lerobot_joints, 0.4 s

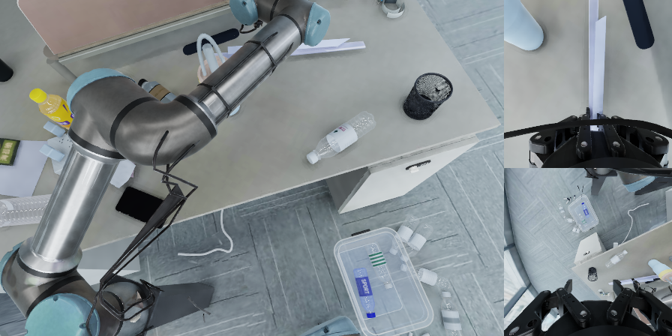R joints 45 -128 109 -94 -70 -41, 371 -358 434, 50 -1 -87, -1 100 -2, 88. L joints 67 -26 33 -97 -90 51, 854 91 41, 0 0 -100, 96 29 0, 14. Camera 215 -89 788, 30 21 -93, 28 -95 -13
{"right_j1.pos": 45.4, "right_j2.pos": -127.6, "right_j3.pos": 109.3, "right_j4.pos": -94.4, "right_j5.pos": -70.5, "right_j6.pos": -41.1, "right_grip.pos": 100, "left_j1.pos": 67.3, "left_j2.pos": -26.1, "left_j3.pos": 33.3, "left_j4.pos": -96.9, "left_j5.pos": -90.2, "left_j6.pos": 50.7, "left_grip.pos": 17}

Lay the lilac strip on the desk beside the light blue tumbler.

{"right_j1.pos": 45.4, "right_j2.pos": -127.6, "right_j3.pos": 109.3, "right_j4.pos": -94.4, "right_j5.pos": -70.5, "right_j6.pos": -41.1, "right_grip.pos": 100, "left_j1.pos": 67.3, "left_j2.pos": -26.1, "left_j3.pos": 33.1, "left_j4.pos": -96.8, "left_j5.pos": -90.2, "left_j6.pos": 50.7, "left_grip.pos": 0}
